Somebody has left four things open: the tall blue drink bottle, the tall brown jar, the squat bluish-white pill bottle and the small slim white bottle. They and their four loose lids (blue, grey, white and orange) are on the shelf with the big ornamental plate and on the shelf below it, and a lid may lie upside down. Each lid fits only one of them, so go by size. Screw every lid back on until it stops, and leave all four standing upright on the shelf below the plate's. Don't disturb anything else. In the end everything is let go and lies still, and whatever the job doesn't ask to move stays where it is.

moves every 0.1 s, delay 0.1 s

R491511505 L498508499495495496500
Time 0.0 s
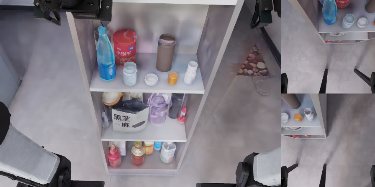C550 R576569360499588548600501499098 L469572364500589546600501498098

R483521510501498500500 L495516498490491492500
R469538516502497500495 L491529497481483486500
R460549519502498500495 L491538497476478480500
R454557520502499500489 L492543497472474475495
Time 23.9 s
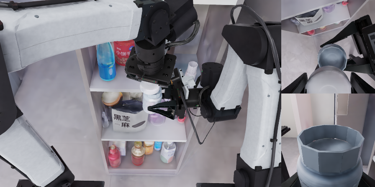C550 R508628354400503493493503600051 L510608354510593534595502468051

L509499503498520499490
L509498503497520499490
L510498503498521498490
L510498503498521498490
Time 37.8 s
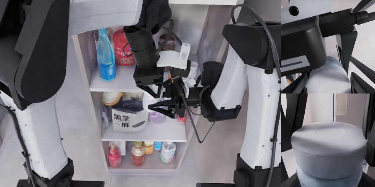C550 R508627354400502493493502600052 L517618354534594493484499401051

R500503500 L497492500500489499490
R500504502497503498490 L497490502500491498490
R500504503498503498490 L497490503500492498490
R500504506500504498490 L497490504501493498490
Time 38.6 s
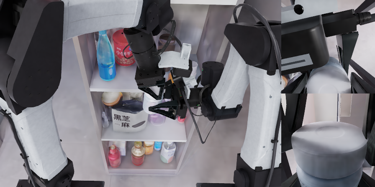C550 R508627353401502490490503599052 L517617353533594493489496401051

R500504507500504498490 L497490505503495498490
R500504507500504498490 L497491505503496498490
R500504507500504498490 L497491505503496498490
R500505507500504498490 L498492504502497498490
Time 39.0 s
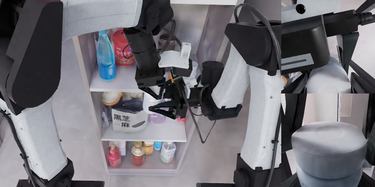C550 R508626353401502490490503599052 L517617353534594494491497400051

R500506506499504498490 L498494504502497498490
R500507506499505498490 L498495504502498498490
R500507506499505498490 L498505502502509498490
R501508506498505498490 L498516501501520498490
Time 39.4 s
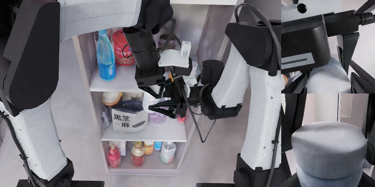C550 R508625353400502490490501600052 L517616354534594495491498400051

R501510504497504498490 L497517498500528499490
R501509501497502499490 L498516495499534500490
R501508498497501499490 L499515496499529501490
R501507496496499500490 L501514494500525501490
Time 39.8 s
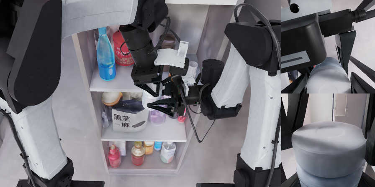C550 R508626356400504497497500600051 L516617356536593492479500402051

R501506492496496501490 L501513492500522501490
R501506491496496501490 L501513491500521502490
R501506490496495501490 L501513491500520502490
R501506490495495501490 L501513491500520502490
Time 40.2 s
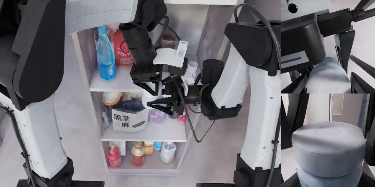C550 R508626357400504498498499600051 L516617356536593492477500403051

R501506490496495501490 L501513490499520502490
R501506490496495501490 L501513490500520502490
R501505490496495501490 L502512491500520502490
R501505490496495501490 L500507496500511501520
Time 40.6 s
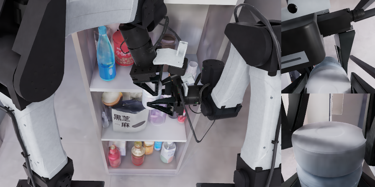C550 R508627357400505498498500600051 L516617356536593491477500403051

R501505490496495501490 L499501502501502500520
R501504493497496501490 L500501502501501499514
R500503500 L504502499
R500502501 L501492499500504499500
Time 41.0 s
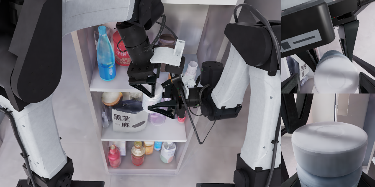C550 R508627354400503493493501600051 L514615356536593492478500402070

R500502502 L498480501500504499500
R500500503 L492467506503500496500
R500500504 L489462508505496493500
R500500505 L481471511509487489505
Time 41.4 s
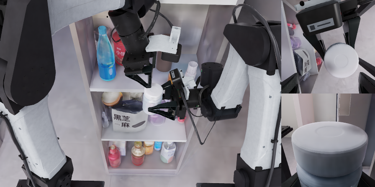C550 R508628353400503491491503600051 L509605360538592500486506401071

R500500505 L478481514512479485505
R498495514500507499490 L472498514512474483512
R496490524499512499490 L469514511509472484510
R492484540495521500490 L468528513507471485514
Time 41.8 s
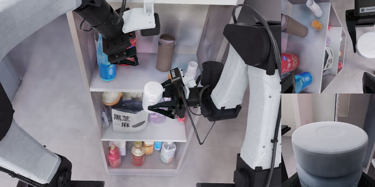C550 R508625355400502495495495600051 L496593370549577541522534409084

R490482553491529500490 L468536515507471487509
R488480565491536501490 L468540516505471489506
R488476574494542501490 L470542516503471491500
R491475578499546502490 L475541513500475493500
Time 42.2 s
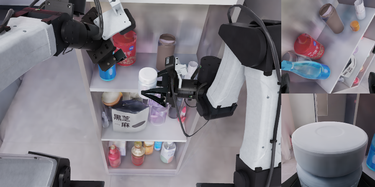C550 R503623370402506522522504598051 L484594379541556572559544432094

R495477579502548502490 L478540511499478494500
R500489575501550502490 L484537507497484497500
R504498572501552502490 L489535504496488499500
R510515566500553502490 L495531500495495501500
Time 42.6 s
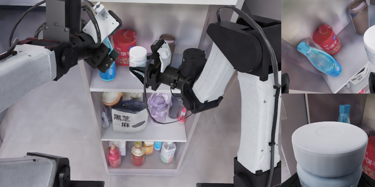C550 R497619390420505559559501580051 L476598383528548583576542451094

R516528560499553502490 L500530498494499503500
R524533553500554502490 L504529496493502504500
R528532548502554502490 L506527496494503505500
R533530542503555502490 L507527496494504505500
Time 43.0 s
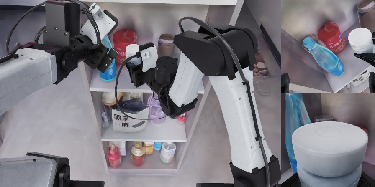C550 R497633405455508589589500546051 L474598384525547585580540455095

R537529538503556503490 L507527495494505505500
R541526531503555503490 L506525496494504505500
R543526525503553503490 L506518497496504504500
R541524516503546503490 L505509498498503503500
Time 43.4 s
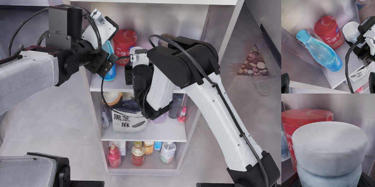C550 R503645418502506600600497499051 L475604383524552582578540452095

R536524510503539503490 L503503499
R526521502503528503490 L502501500
R517519498503518503490
R510511496502511502490
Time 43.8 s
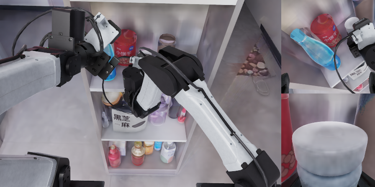C550 R511653422531505595595497470051 L476605383525553581576541450095

R505504496502507502490
R503503496501505501490
R502503496501504501490
R502504496501503501490
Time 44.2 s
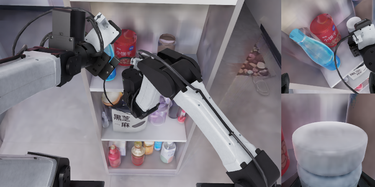C550 R512653422534504594594499466051 L476605383525553581576541450095

R501504496
R501504497500502501528
R500503497500501500528
R500503498499500500518
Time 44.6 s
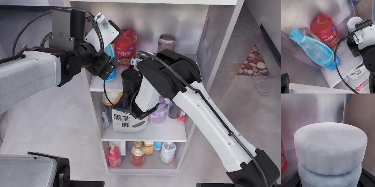C550 R513653421536503593593501464077 L476605383525553581576541450095

R499503499
R499503499
R499503499
R499503499
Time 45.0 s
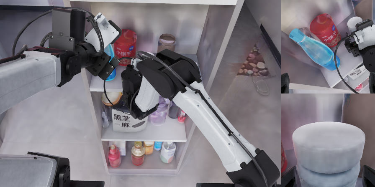C550 R513654421536503593593501464078 L476605383525553581576541450095

R499502499
R499502499
R500502499
R499502499
R499502499
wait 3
R500501499500500499460
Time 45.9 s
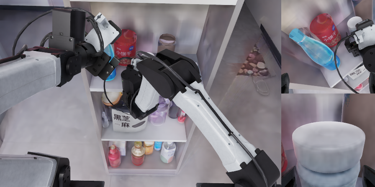C550 R513654421536503593593501464078 L476605383525553581576541450095

R500501499500500499460
R502502500499501499478
R504502501499501499484
R504501501500501499484
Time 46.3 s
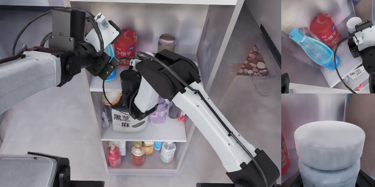C550 R512654421536503593593501464052 L476605383525553581576541450095

R504501501500501499484
R503502501
R503502501
R503502501
R503501501
R500494500500500499490
R496488499
R484486495499497499490
R472484492500494500490
R463487490501491501490
R460490489502489502490
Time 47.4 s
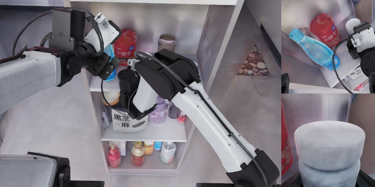C550 R507653419534505594594498467052 L476605383525553581576541450095

R470496494502490502490
R481502498502493502490
R489502501502495502490
R492502501502497502490
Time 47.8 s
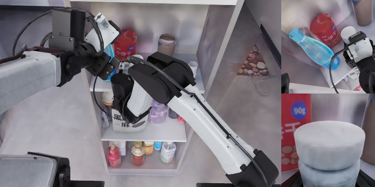C550 R501653417528504596596499472051 L476605383525553581576541450095

R493502501501497502490
R493502500501497501490
R493501500501497501528
R493502500501497501528
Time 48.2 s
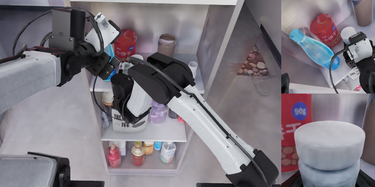C550 R501653417528504596596500472060 L476605383525553581576541450095

R494502500500497501518
R494502500
R495502499
R496502499
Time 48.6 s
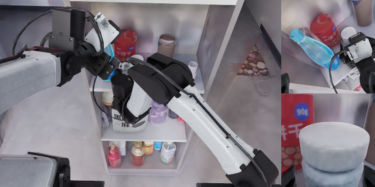C550 R501653417527503596596500473078 L476605383525553581576541450095

R497502499
R497502499
R496501499
R497502499
R497501499
R497502499
R497502499
R497501499
R495500490 L492498499503502496500
R493499482 L483495498507504493500
R495488471498498501500 L472495495511506488500
R499476465496499500500 L468501488511509485500
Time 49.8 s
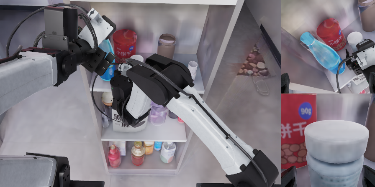C550 R499654413524504597597501476078 L469600385526543587580541456095

R508453465495500501500 L475507486509510484500
R514431471497501504500 L483510485508509483500
R520402480501502511500 L494517487503505484500
R519385486505503516500 L498526489497499485500
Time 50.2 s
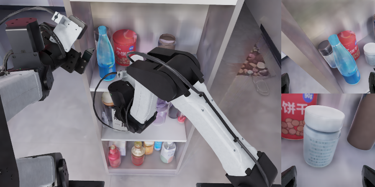C550 R503647400521519596597482482078 L458597384532523592585537462095

R520385487505502518500 L503530492494495487500
R522393486503501517500 L502529495493490489500
R525400485502501517500 L503530497492487492500
R526401485503501517500 L501530498492486494500
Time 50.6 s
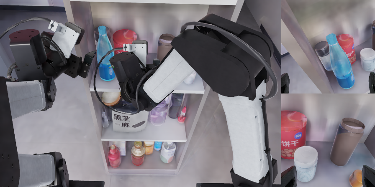C550 R508619393519527594598484486078 L461602384530521593590527465095

R529402486503502517500 L499529499492484495500
R531403487503502516500 L498529499492484496500
R529399490504502517496 L499529498493483496500
R529394491505502518500 L498530498493482497500
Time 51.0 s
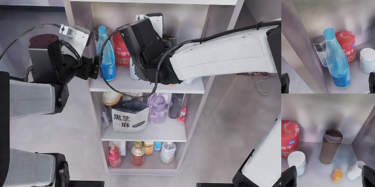C550 R517597387517538591598483489077 L464606386520524595594521475095

R531394490505502517495 L499533499493481497500
R533395488504502517500 L499534499494479497500
R536401488504501516500 L502539500495476495500
R538405488504500516500 L503542500497473495500
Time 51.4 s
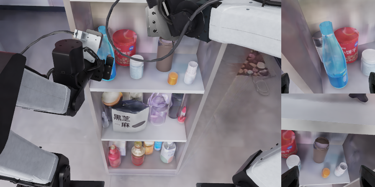C550 R526573383514547587599486491072 L469612389508525596598517488095

R541421489504500514493 L505548502499470493500
R541433491505499512493 L505547504503467493500
R543457496503499510491 L504541508507466492500
R544474500501499509494 L501536508509467492500
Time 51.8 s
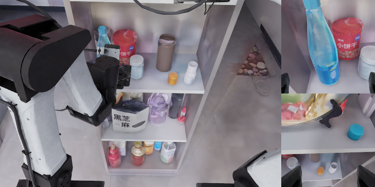C550 R538558383511553584599494491063 L478628392487523596599510511095

R537487507499500508500 L494529510509471494500
R527490512498502507500 L491524512509476495500
R514490516501501506500 L485515513506483497500
R510492516504502505500 L484510512502489500500
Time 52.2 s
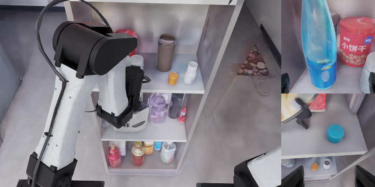C550 R547563388509563577600496491061 L480636398467515593594501534095

R509485508507502504500 L485505506500493501500
R510478502509503503500 L487504502499495501500
R510477498508503503500 L488507498498496502500
R510478498508504503500 L489507497498497502500
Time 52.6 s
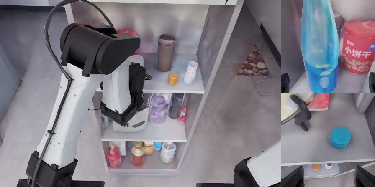C550 R546564391507563577600498493061 L479636400464513592593500537095

R511478497508504503500 L489506498498498502500
R511478497508504502500 L489506497498498502500
R510479496507504502500 L491506497
R507482495506503502500 L494505496
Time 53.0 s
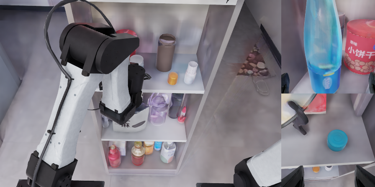C550 R548562391507561579600499492061 L477636400462514592592500538095

R505486497505502501500 L496504496
R503492499503502501500 L497503497
R502497500 L498502498
L499501499
